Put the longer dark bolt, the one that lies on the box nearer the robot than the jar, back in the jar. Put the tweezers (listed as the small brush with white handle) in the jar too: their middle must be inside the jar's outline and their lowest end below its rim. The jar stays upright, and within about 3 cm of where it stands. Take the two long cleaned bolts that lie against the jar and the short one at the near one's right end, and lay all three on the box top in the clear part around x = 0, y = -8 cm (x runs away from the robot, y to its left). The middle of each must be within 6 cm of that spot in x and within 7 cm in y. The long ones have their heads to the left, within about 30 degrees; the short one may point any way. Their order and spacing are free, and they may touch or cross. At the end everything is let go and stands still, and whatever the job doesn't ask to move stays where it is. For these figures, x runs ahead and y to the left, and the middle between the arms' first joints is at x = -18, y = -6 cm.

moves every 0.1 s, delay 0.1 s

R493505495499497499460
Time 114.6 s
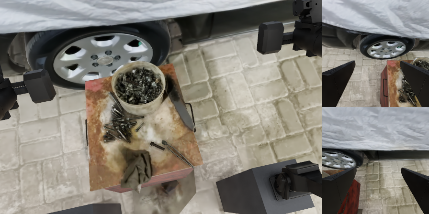C569 R572625349483562576598503520086 L420629316486565574598499519087

R486510489498495498460
R474519480495490495460
R466524473494487493475
R460529467493485492500
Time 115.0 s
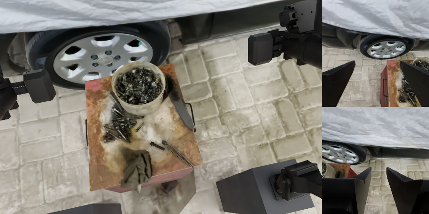C569 R565630344478567571596500529027 L420629316486565574598499519087

R458530466493484492500
R456531465493483492500
R456531465493483492500
R457532465492484492500
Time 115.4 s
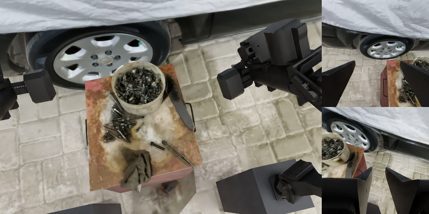C569 R547642330471576558586494550024 L420629316486565574598499519087

R457531465492484492500
R457531465493484492500
R457531465493483492500
R457532465492483492500
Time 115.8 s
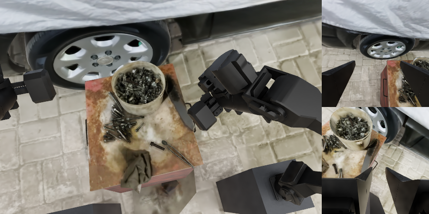C569 R530655316469585543572492569024 L420629316486565574598499519087

R456531466492484493500
R456530465493484493500
R456530466493484493500
R458531467493484492500
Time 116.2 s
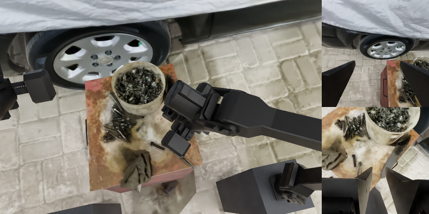C569 R512668302471592526553493584024 L420629316486565574598499519087

R460532468493484493500
R471533476495488495500
R481533485497493497500
R492526494498497499500
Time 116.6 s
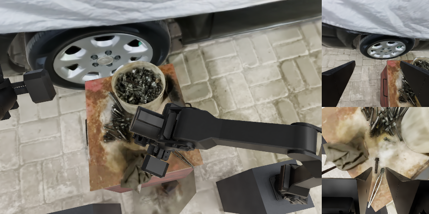C569 R498683291475596512535497593024 L420629316486565574598499519087

R498519497
R500509500
R500503500
hold
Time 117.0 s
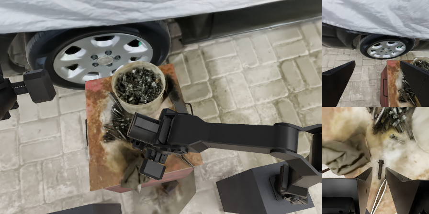C569 R497688290475596512535498594024 L420629316486565574598499519087

hold
R499501500
R500503501
R501505501
R501505502
R500504502
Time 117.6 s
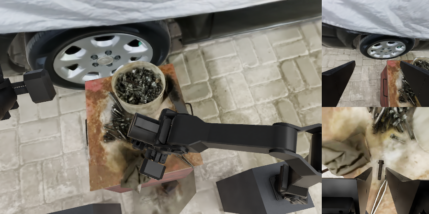C569 R497689291475596512535498594024 L420629316486565574598499519087

R500504502
R501505501
R501505501
R501505501500500499500
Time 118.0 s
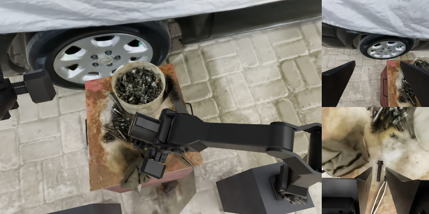C569 R498690291475596512535498594024 L420629316486565574598499519087

R501505501
R501503501
R500503501
R500504501
